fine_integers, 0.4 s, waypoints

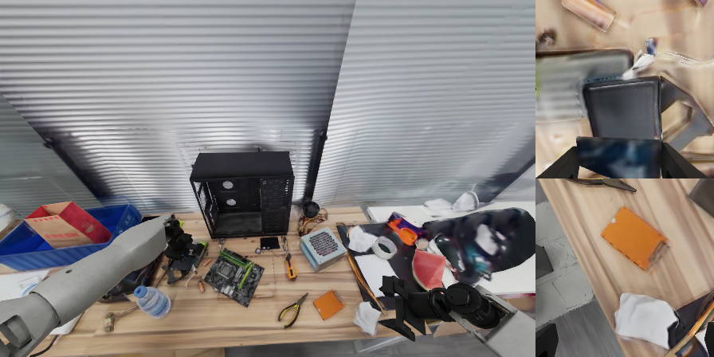R 313 -285 220, 21 45 -87, 90 -43 0, 89. L 535 418 91, 0 1 -100, -97 24 1, 49. Base. Camera 154 60 877, 74 0 -67, 0 -100 0
31326,-28460,22014,-23595,-14948,-6302,8903,53537,41754,9141,-19300,24750,176,4906,0,0,0

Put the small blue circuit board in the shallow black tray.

31327,-28467,22001,-23596,-14953,-6298,8903,52868,45218,7856,-20469,23880,237,4600,-10,2,-6
